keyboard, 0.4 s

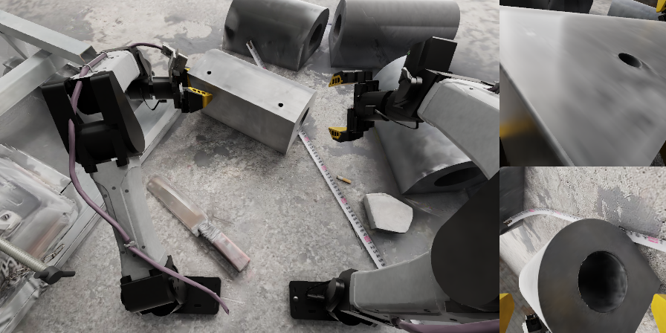R 198 420 352, -48 68 56, 8 67 -74, 94. L -131 454 453, 95 22 21, 27 -29 -92, 94. Camera 559, -1 91 42, 100 2 0

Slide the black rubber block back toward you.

R> x1 L> d5 r7 s9 k5 l2
